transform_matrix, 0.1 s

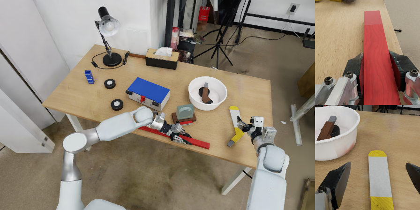R 676 -465 141, 89 20 -42, 22 -98 0, 71. L 534 -227 11, -3 -91 -41, -100 4 0, 28. Camera 30 -184 952, 58 17 -79, 28 -96 0
right matrix: 0.407 0.221 0.886 0.676 0.094 -0.975 0.200 -0.465 0.908 0.002 -0.418 0.141; gripper: 0.071
left matrix: -0.020 -0.999 -0.033 0.534 -0.408 0.038 -0.912 -0.227 0.913 -0.005 -0.408 0.011; gripper: 0.028

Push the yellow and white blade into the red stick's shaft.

right matrix: 0.405 0.230 0.885 0.662 0.096 -0.973 0.209 -0.479 0.909 0.001 -0.416 0.118; gripper: 0.072
left matrix: -0.020 -0.999 -0.032 0.534 -0.406 0.037 -0.913 -0.227 0.914 -0.005 -0.407 0.011; gripper: 0.000
